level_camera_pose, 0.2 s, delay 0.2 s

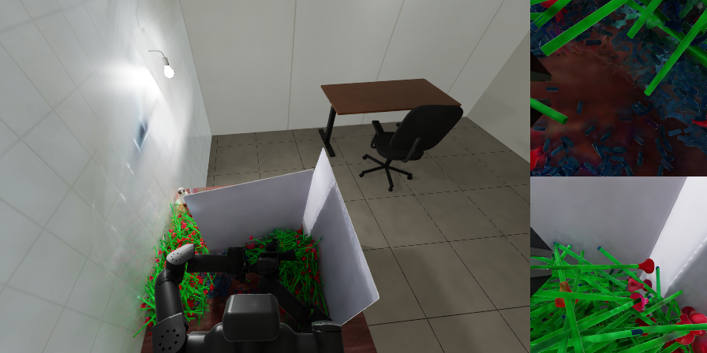R 39 1129 567, 25 55 80, 18 78 -60, 12. L -152 1297 429, 0 100 0, -4 0 -100, 17. Camera 1338, -2 73 69, 100 2 0
R510782392525555580518578440012 L462824357500600500496500400017

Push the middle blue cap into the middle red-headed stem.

R508780390524555580518578441012
